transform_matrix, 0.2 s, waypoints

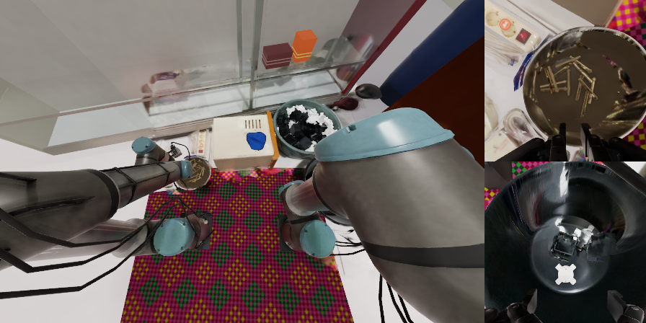R 227 -571 94, -1 0 -100, 100 -8 -1, 87. L 325 409 -31, 0 0 -100, -80 -59 0, 22. Camera 67 9 747, 38 1 -93, 2 -100 -1
right matrix: 0.084 0.996 -0.006 0.227 0.996 -0.084 -0.004 -0.571 -0.004 -0.006 -1.000 0.094; gripper: 0.087
left matrix: 0.594 -0.805 0.003 0.325 -0.805 -0.594 -0.003 0.409 0.005 -0.001 -1.000 -0.031; gripper: 0.022

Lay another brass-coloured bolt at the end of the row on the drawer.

right matrix: 0.084 0.996 -0.006 0.227 0.996 -0.084 -0.004 -0.571 -0.005 -0.006 -1.000 0.094; gripper: 0.088
left matrix: 0.654 -0.757 0.012 0.328 -0.757 -0.654 -0.003 0.402 0.010 -0.007 -1.000 -0.048
